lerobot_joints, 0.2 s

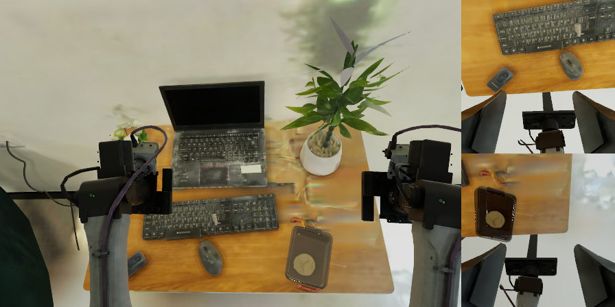R joints -9 85 107 -87 -4 -8, 272 -269 302, 43 0 -90, -1 -100 -1, 81. L joints 9 84 102 -81 5 9, 282 266 290, 46 -2 -89, -2 -100 1, 80. Camera -1 -3 1019, 50 10 -86, 6 -99 -8
{"right_j1.pos": -9.4, "right_j2.pos": 85.3, "right_j3.pos": 106.9, "right_j4.pos": -86.6, "right_j5.pos": -3.9, "right_j6.pos": -7.7, "right_grip.pos": 93, "left_j1.pos": 9.1, "left_j2.pos": 83.8, "left_j3.pos": 101.8, "left_j4.pos": -81.3, "left_j5.pos": 5.4, "left_j6.pos": 9.2, "left_grip.pos": 92}

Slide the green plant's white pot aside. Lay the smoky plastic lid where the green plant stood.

{"right_j1.pos": -6.5, "right_j2.pos": 83.6, "right_j3.pos": 103.3, "right_j4.pos": -85.0, "right_j5.pos": 1.8, "right_j6.pos": -0.5, "right_grip.pos": 85, "left_j1.pos": 5.1, "left_j2.pos": 80.6, "left_j3.pos": 94.4, "left_j4.pos": -68.9, "left_j5.pos": 8.0, "left_j6.pos": 8.0, "left_grip.pos": 84}
